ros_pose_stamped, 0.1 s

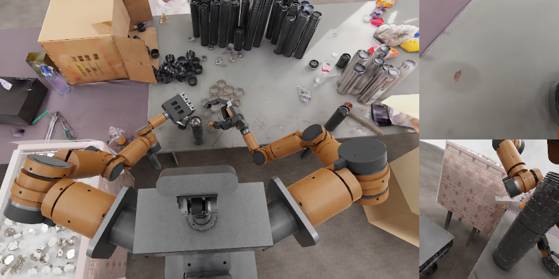R 456 -46 233, -20 94 -27, -95 -12 29, 87, tips -93 -66 155, -129 -156 153, -106 -176 150, -37 -90 43, -19 -109 35. L 596 106 33, 10 15 -98, 96 -27 6, 45, tips -94 75 148, -106 127 147, -74 137 149, -37 91 43, -18 109 35. Camera -181 -25 1251, 45 -1 -89, -5 -100 -2
right_pose: {position: {x: 0.4557, y: -0.0465, z: 0.2334}, orientation: {x: -0.536, y: 0.590, z: 0.520, w: 0.307}}
right_gripper: {position: 0.0867}
right_thumb: {thumb_x: -0.0927, thumb_y: -0.0658, thumb_z: 0.1555}
right_index: {index_x: -0.1294, index_y: -0.1559, index_z: 0.1531}
right_middle: {middle_x: -0.1058, middle_y: -0.1764, middle_z: 0.1501}
right_ring: {ring_x: -0.0370, ring_y: -0.0903, ring_z: 0.0433}
right_little: {little_x: -0.0191, little_y: -0.1093, little_z: 0.0348}
left_pose: {position: {x: 0.5959, y: 0.1060, z: 0.0330}, orientation: {x: -0.791, y: -0.605, z: -0.084, w: 0.029}}
left_gripper: {position: 0.0445}
left_thumb: {thumb_x: -0.0939, thumb_y: 0.0750, thumb_z: 0.1479}
left_index: {index_x: -0.1064, index_y: 0.1272, index_z: 0.1474}
left_middle: {middle_x: -0.0745, middle_y: 0.1368, middle_z: 0.1495}
left_ring: {ring_x: -0.0368, ring_y: 0.0906, ring_z: 0.0429}
left_little: {little_x: -0.0184, little_y: 0.1090, little_z: 0.0350}

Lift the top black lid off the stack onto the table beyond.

right_pose: {position: {x: 0.4557, y: -0.0466, z: 0.2333}, orientation: {x: -0.536, y: 0.590, z: 0.521, w: 0.307}}
right_gripper: {position: 0.0857}
right_thumb: {thumb_x: -0.0925, thumb_y: -0.0666, thumb_z: 0.1549}
right_index: {index_x: -0.1301, index_y: -0.1566, index_z: 0.1529}
right_middle: {middle_x: -0.1060, middle_y: -0.1767, middle_z: 0.1501}
right_ring: {ring_x: -0.0371, ring_y: -0.0903, ring_z: 0.0431}
right_little: {little_x: -0.0192, little_y: -0.1093, little_z: 0.0346}
left_pose: {position: {x: 0.5959, y: 0.1060, z: 0.0309}, orientation: {x: -0.791, y: -0.605, z: -0.085, w: 0.029}}
left_gripper: {position: 0.0434}
left_thumb: {thumb_x: -0.0937, thumb_y: 0.0747, thumb_z: 0.1482}
left_index: {index_x: -0.1070, index_y: 0.1278, index_z: 0.1468}
left_ring: {ring_x: -0.0371, ring_y: 0.0908, ring_z: 0.0423}
left_little: {little_x: -0.0187, little_y: 0.1092, little_z: 0.0346}
